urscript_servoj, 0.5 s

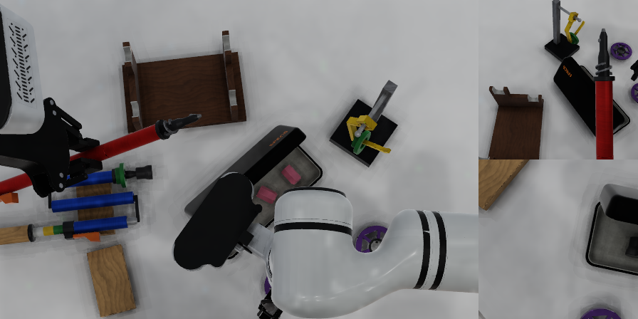R joints 52 115 -135 -88 -135 -94 -148, 226 -47 49, 0 0 -100, 71 -71 0, 61. L joints -44 -82 101 73 93 87 242, 369 138 202, 0 -50 -87, -100 0 0, 15. Camera 152 22 924, 25 -4 -97, -16 -99 0
servoj([0.9140, 2.0152, -2.3489, -1.5431, -2.3608, -1.6464, -2.5904]) # right
rq_move(4) # right
servoj([-0.7765, -1.4322, 1.7566, 1.2675, 1.6218, 1.5257, 4.2314]) # left
rq_move(194) # left

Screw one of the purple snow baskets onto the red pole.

servoj([0.9078, 2.0138, -2.4178, -1.4669, -2.3626, -1.5413, -2.6009]) # right
rq_move(0) # right
rq_move(255) # left
